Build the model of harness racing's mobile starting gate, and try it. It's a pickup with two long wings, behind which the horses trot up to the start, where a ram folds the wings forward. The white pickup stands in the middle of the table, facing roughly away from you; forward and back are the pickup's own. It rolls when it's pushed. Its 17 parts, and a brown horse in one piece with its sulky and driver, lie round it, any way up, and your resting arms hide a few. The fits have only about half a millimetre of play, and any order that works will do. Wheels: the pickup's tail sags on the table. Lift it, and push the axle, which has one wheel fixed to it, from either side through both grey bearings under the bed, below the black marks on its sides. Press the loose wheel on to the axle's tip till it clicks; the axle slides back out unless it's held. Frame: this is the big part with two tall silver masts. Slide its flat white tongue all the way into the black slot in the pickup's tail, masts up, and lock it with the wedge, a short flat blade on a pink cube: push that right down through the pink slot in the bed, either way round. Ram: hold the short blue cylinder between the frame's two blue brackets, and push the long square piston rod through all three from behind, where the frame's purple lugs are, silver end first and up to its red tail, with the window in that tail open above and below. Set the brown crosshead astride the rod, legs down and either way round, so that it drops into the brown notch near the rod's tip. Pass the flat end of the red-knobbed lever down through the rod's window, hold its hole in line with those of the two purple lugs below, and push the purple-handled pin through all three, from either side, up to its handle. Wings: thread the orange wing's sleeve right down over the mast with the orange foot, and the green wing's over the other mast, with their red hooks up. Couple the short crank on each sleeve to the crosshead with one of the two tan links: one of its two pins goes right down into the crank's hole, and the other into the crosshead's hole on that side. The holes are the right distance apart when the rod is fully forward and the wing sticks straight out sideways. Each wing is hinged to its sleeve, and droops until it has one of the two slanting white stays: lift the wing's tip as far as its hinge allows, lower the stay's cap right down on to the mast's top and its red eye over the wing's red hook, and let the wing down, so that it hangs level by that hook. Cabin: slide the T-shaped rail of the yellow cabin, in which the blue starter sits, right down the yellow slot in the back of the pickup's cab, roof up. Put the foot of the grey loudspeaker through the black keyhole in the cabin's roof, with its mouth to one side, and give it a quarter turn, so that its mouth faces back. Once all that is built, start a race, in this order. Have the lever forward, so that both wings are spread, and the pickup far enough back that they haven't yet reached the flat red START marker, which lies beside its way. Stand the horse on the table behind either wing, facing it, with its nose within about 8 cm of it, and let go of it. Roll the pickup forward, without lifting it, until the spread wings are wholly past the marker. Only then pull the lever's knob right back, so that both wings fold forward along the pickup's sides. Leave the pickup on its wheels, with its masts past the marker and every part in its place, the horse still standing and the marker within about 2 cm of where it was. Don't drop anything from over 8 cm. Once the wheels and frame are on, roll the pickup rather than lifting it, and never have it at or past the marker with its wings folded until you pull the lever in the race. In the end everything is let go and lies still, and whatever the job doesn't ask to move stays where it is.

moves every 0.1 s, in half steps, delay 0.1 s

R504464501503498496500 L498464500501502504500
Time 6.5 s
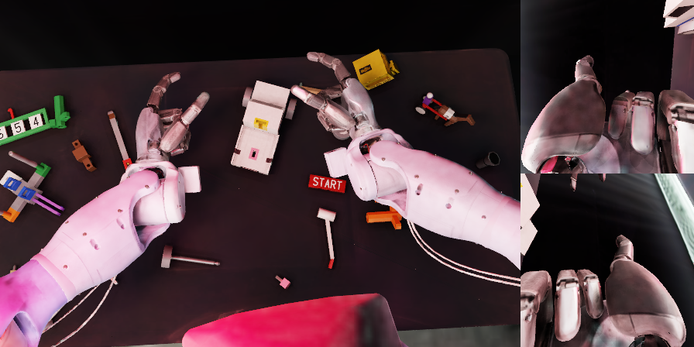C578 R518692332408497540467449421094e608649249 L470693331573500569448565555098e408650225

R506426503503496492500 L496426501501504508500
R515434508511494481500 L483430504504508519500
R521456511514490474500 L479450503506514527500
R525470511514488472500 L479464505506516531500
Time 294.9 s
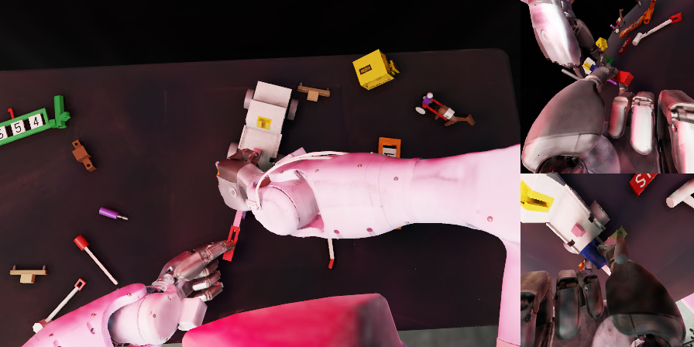C578 R495716297510587548598499480023e574621269 L486717265589506545497600492010e394647197

L501500506
L501500508
L501500508
L503500506
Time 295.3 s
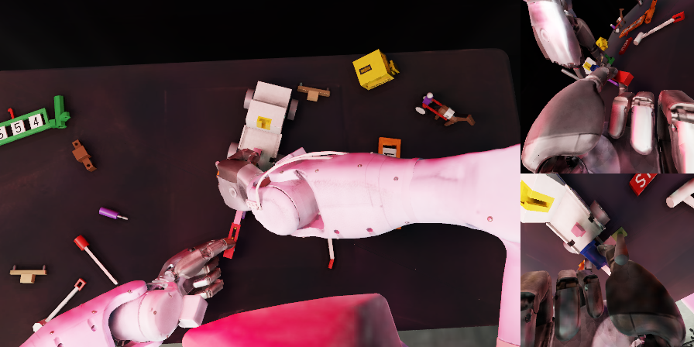C578 R495716297510587548598499480023e574621269 L486717266589506545497600492010e394648198

L503500506
L501500506
L501500506
L501500508
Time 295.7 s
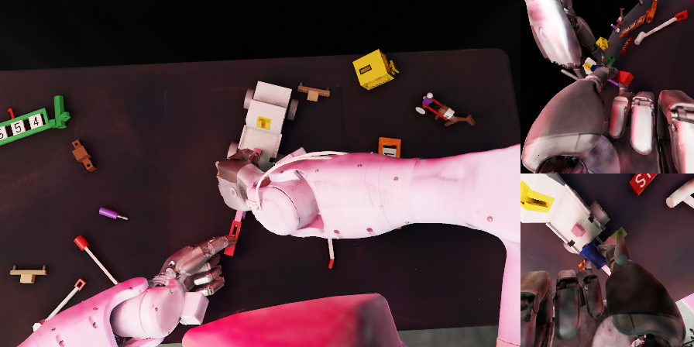C578 R495716297510587548598499480023e574621269 L487717267589506545497600492010e395648198

L501500508
L501500506
L503500506
L503500508
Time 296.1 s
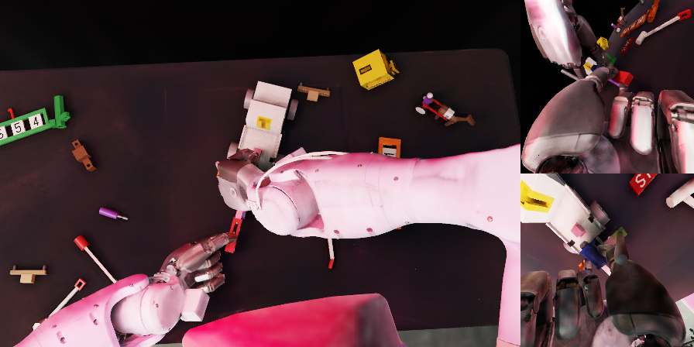C578 R495716297510587548598499480023e574621269 L487717269589506545497600492010e395649199

L501500508
L501500506
L501500506
L501500506
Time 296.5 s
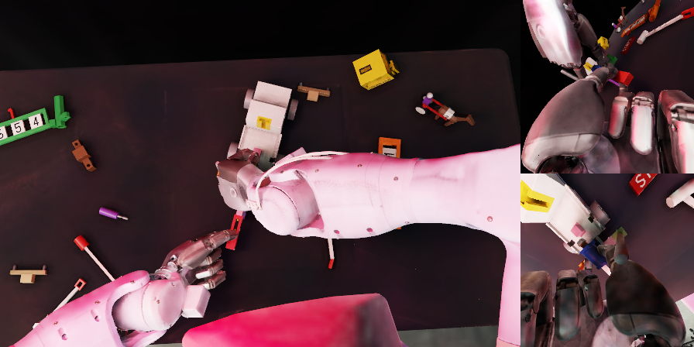C578 R495716297510587548598499480023e574621269 L487717270589506545497600492010e396649200

L503500506
L503500508
L501500508
L501500506
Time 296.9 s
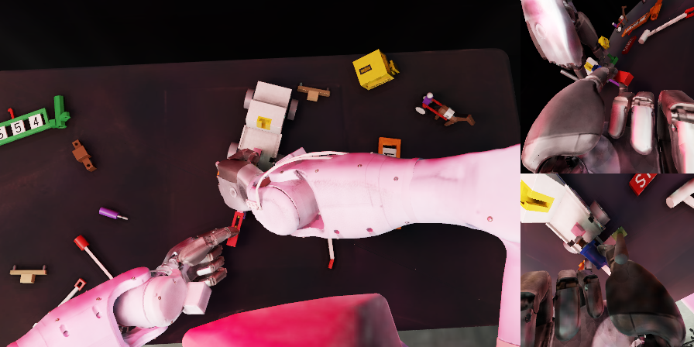C578 R495716297510587548598499480023e574621269 L488717272589506545497600492010e396650201

L501500506
L501500506
L503500508
L503500508
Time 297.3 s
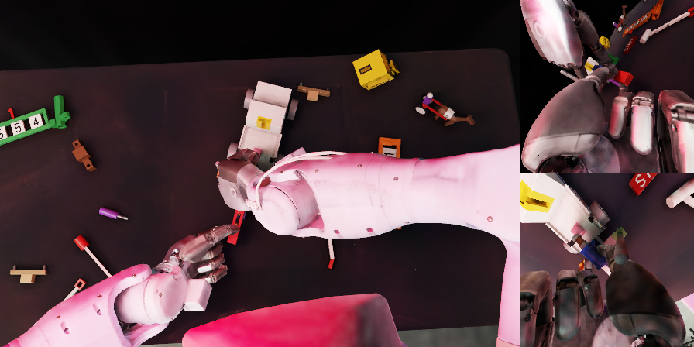C578 R495716297510587548598499480023e574621269 L488717273589506545497600492010e396650201

L501500506
L501500506
L501500506
L501500506
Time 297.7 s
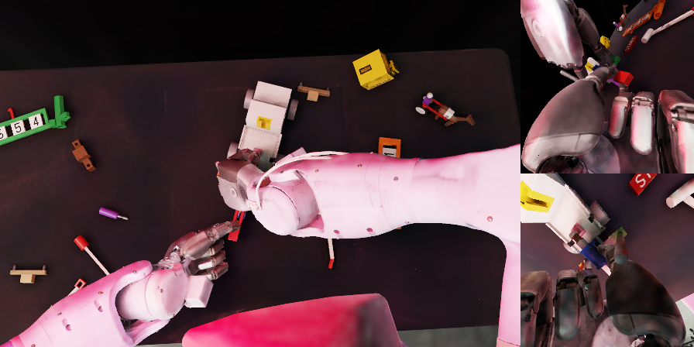C578 R495716297510587548598499480023e574621269 L488717274589506545497600492010e397651202

L503500508
L503500508
L501500506
L501500504
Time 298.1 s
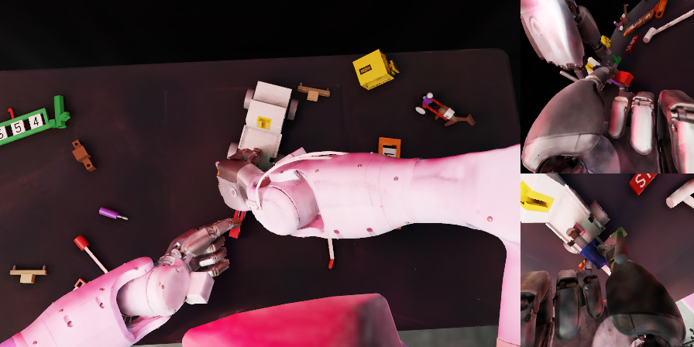C578 R495716297510587548598499480023e574621269 L489717276589506545497600492010e397651203

hold
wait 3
R500500500500500500517 L500500502500500500515
R500500500500500500517 L500500502500500500515
R500500500500500500514 L500500500500500500511
